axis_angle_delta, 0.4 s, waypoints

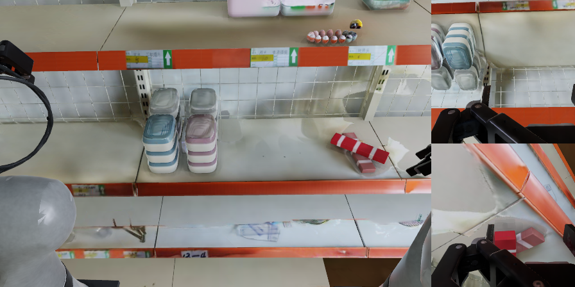R 394 -506 67, 29 38 -88, -78 63 2, 78. L 245 386 409, 49 -2 -87, 0 100 -2, 87. Camera -242 -8 706, 74 4 -67, 4 -100 -2

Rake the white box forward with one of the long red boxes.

right position: 4.3 1.3 -2.5; rotation: -0.18 -0.26 0.95 4.7; gripper: 7.9
